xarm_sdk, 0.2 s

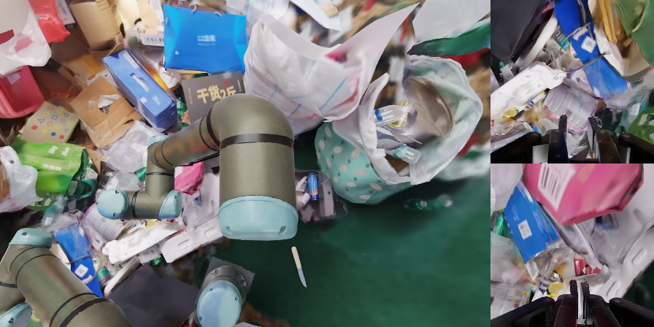R 336 55 329, 0 0 -100, -99 10 0, 6. L 562 310 417, 7 -16 -98, 97 23 3, 26. Camera 12 -14 1308, 8 -21 -98, -94 -35 0
right.set_servo_cartesian([336.3, 55.1, 329.5, 179.9, 0.0, -96.0])
right.set_gripper_position(58)
left.set_servo_cartesian([562.0, 310.5, 417.1, 178.3, 9.9, 103.2])
left.set_gripper_position(253)

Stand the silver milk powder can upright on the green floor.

right.set_servo_cartesian([412.3, 68.2, 305.0, 179.6, 3.3, -99.6])
right.set_gripper_position(8)
left.set_servo_cartesian([580.4, 307.4, 370.8, 179.6, 10.6, 93.2])
left.set_gripper_position(173)
